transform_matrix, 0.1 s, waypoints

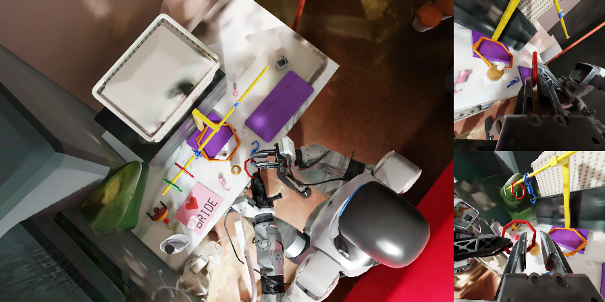R 257 2 138, 74 67 -2, 63 -71 -32, 19. L 224 34 140, 72 -65 -24, -33 -62 71, 5. Camera 246 141 1170, 8 -11 -99, -78 -63 0
right matrix: 0.230 0.631 0.741 0.257 -0.223 -0.707 0.671 0.002 0.947 -0.320 -0.022 0.138; gripper: 0.019
left matrix: 0.614 -0.331 0.717 0.224 0.429 -0.623 -0.654 0.034 0.663 0.709 -0.241 0.140; gripper: 0.005

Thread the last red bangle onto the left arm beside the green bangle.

right matrix: 0.230 0.630 0.742 0.235 -0.218 -0.710 0.670 -0.018 0.949 -0.315 -0.026 0.138; gripper: 0.020
left matrix: 0.614 -0.324 0.720 0.224 0.434 -0.623 -0.651 0.034 0.659 0.712 -0.241 0.140; gripper: 0.000
